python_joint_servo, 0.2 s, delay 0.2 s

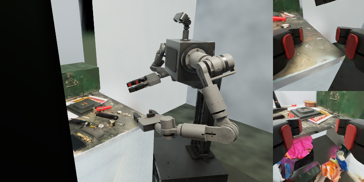R joints -90 42 132 123 -101 -122 -79, 364 -358 117, 95 5 -31, 7 -100 6, 106. L joints -73 -57 124 -110 -102 39 92, 286 14 29, 16 -97 -21, -99 -17 2, 106. Camera 459 1214 656, -10 -93 -34, -99 10 0
right.servo_j([-1.576, 0.727, 2.306, 2.154, -1.758, -2.129, -1.375])
right.gripper.move(0.106)
left.servo_j([-1.273, -1.003, 2.169, -1.917, -1.786, 0.684, 1.611])
left.gripper.move(0.106)

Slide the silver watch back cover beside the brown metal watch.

left.servo_j([-1.280, -0.965, 2.179, -1.930, -1.801, 0.665, 1.593])
